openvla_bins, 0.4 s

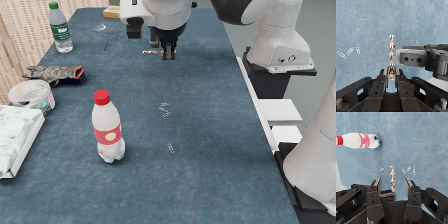R -34 -183 664, 0 100 5, 3 -5 100, 42. L 3 -156 649, 2 24 97, -1 -97 24, 11. Camera 468, 0 -77 -64

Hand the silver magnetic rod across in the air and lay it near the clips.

128 129 128 128 128 128 126 128 128 128 128 128 128 0
